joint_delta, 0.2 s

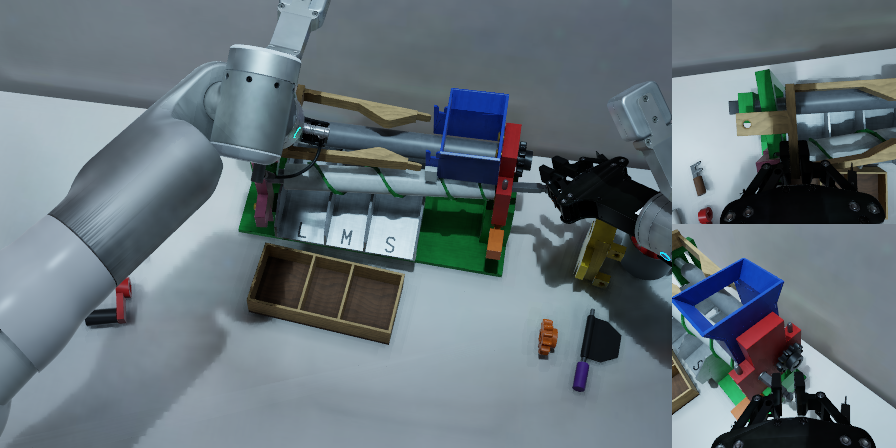R joints 61 33 -49 -56 40 28 38, 686 -159 169, 61 62 -49, 71 -70 0, 11. L joints -92 14 89 -46 -129 51 50, 685 126 184, 51 2 -86, -5 -100 -5, 8. Camera 103 -15 1043, 48 8 -87, 15 -99 0

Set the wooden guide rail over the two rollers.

R500500500500500500500499 L507500503500507493494492
